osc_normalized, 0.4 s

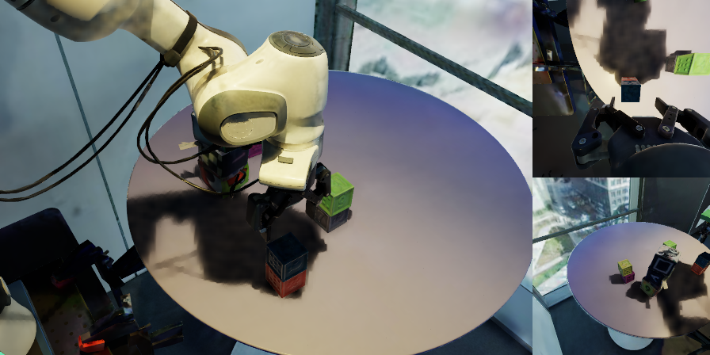R 486 -177 159, -1 1 -100, 100 -6 -1, 88. Camera 128 -609 807, 42 59 -69, 81 -59 0

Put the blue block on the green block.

[-0.012, -0.003, -0.058, 0.000, 0.000, 0.000, -0.99]
